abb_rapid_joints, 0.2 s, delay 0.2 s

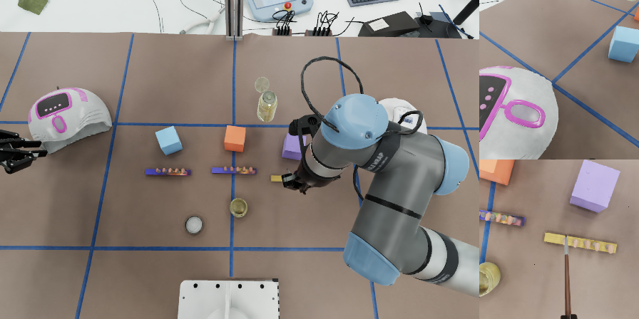R joints 32 -61 120 -110 113 57, 345 -180 178, -5 -1 -100, 16 -99 0, 5. L joints -54 -81 -91 -174 -118 -21, 459 523 129, 39 -46 -80, -77 -64 0, 35. Camera 187 -15 796, 35 -2 -94, 0 -100 2
T_ROB_R: MoveAbsJ [31.7,-61.2,120.1,-109.9,113.4,57.1], vmax, fine, tool0;
T_ROB_R: g_MoveTo 5.4;
T_ROB_L: MoveAbsJ [-53.8,-80.9,-90.7,-174.3,-118.5,-20.7], vmax, fine, tool0;
T_ROB_L: g_MoveTo 34.7;

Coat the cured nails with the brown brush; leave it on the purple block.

T_ROB_R: MoveAbsJ [19.5,-77.1,118.5,-74.1,69.0,66.0], vmax, fine, tool0;
T_ROB_R: g_MoveTo 0.2;
T_ROB_L: g_MoveTo 34.3;
